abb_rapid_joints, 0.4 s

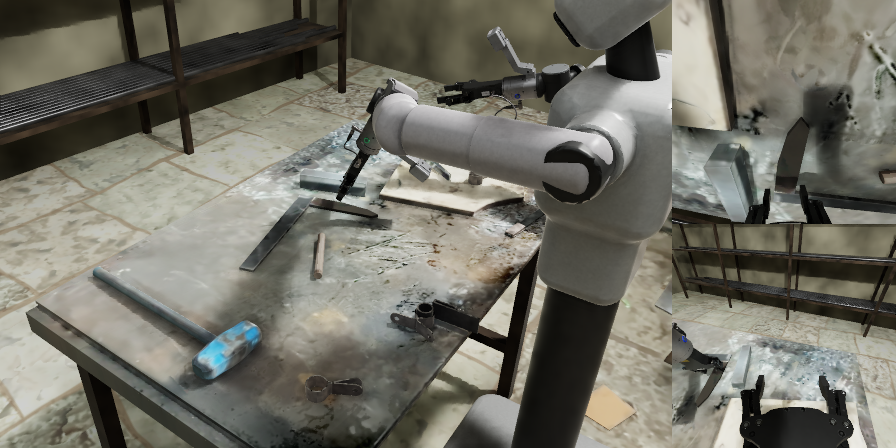R joints -4 10 34 -126 -2 45 50, 466 -323 235, 93 25 -25, 27 -96 2, 70. L joints -84 -5 107 -50 21 -3 -65, 581 -51 53, 44 8 -90, -36 93 -9, 38. Camera -186 1027 796, 50 -68 -54, -81 -59 0
T_ROB_R: MoveAbsJ [-4.3,10.3,34.1,-125.7,-1.6,45.5,50.4], vmax, fine, tool0;
T_ROB_R: g_MoveTo 70.4;
T_ROB_L: MoveAbsJ [-84.5,-5.4,107.2,-49.7,20.7,-3.4,-64.9], vmax, fine, tool0;
T_ROB_L: g_MoveTo 38.5;

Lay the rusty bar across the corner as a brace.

T_ROB_L: MoveAbsJ [-87.6,-0.5,110.2,-54.0,4.8,6.1,-59.5], vmax, fine, tool0;
T_ROB_L: g_MoveTo 37.9;
